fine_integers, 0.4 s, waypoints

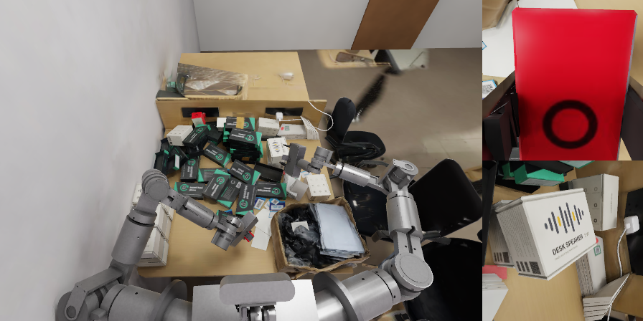R 733 -250 269, 76 28 -59, 64 -22 73, 96. L 312 -11 196, 14 -19 -97, -64 73 -24, 41. Camera -97 36 1415, 57 -3 -82, -6 -100 0
73346,-24989,26879,18636,17061,11914,9600,31200,-1061,19631,-10791,28585,-3593,4123

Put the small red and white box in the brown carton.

73352,-24993,26896,18643,17063,11910,9597,25852,-15970,21716,-15917,28518,-6938,2998
